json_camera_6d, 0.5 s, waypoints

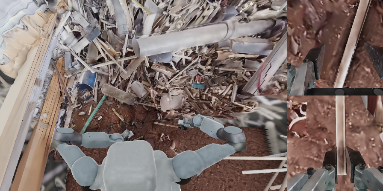R 325 291 1435, -33 33 88, 18 -90 40, 13. L -119 389 1399, 26 22 94, 69 64 -34, 57. Camera 1522, -1 -41 -91
{"right": {"position": [0.325, 0.291, 1.435], "rotation": [-0.926, -0.291, -0.242, 0.177, -0.898, 0.403], "gripper": 0.013}, "left": {"position": [-0.119, 0.389, 1.399], "rotation": [0.677, -0.736, -0.013, 0.688, 0.638, -0.345], "gripper": 0.057}}

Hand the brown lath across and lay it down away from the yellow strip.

{"right": {"position": [0.395, 0.289, 1.468], "rotation": [-0.942, -0.144, -0.302, 0.010, -0.913, 0.407], "gripper": 0.000}, "left": {"position": [-0.134, 0.426, 1.393], "rotation": [0.842, -0.517, -0.156, 0.434, 0.819, -0.376], "gripper": 0.058}}
